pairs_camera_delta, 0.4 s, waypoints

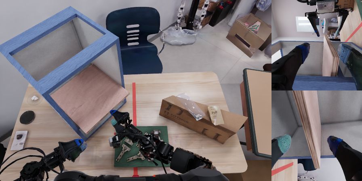R -106 116 793, -75 -51 42, 3 -66 -75, 65. L -208 210 705, 86 -44 27, 0 52 85, 51. Camera 925, -1 -52 -85

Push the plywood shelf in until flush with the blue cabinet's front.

R: position x=+4 y=+3 z=+3 rotation rx=-35.5 ry=-24.1 rz=+20.2 grip=+29 | L: position x=+1 y=+0 z=-1 rotation rx=+0.1 ry=+0.1 rz=+0.1 grip=+1
